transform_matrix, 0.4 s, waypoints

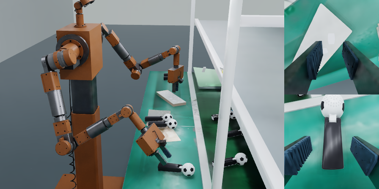R 490 -412 63, 63 -17 -76, -26 -97 0, 60. L 520 445 106, 0 -1 -100, -43 -90 1, 30. Camera 522 -1775 875, -10 93 -34, 99 11 0
right matrix: 0.729 -0.261 0.633 0.490 -0.200 -0.965 -0.168 -0.412 0.655 -0.004 -0.756 0.063; gripper: 0.060
left matrix: 0.904 -0.427 -0.003 0.520 -0.427 -0.904 -0.006 0.445 0.000 0.006 -1.000 0.106; gripper: 0.030

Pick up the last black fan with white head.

right matrix: 0.733 -0.264 0.627 0.487 -0.199 -0.965 -0.174 -0.415 0.651 0.003 -0.759 0.021
left matrix: 0.904 -0.428 -0.003 0.520 -0.428 -0.904 -0.005 0.445 0.000 0.006 -1.000 0.106
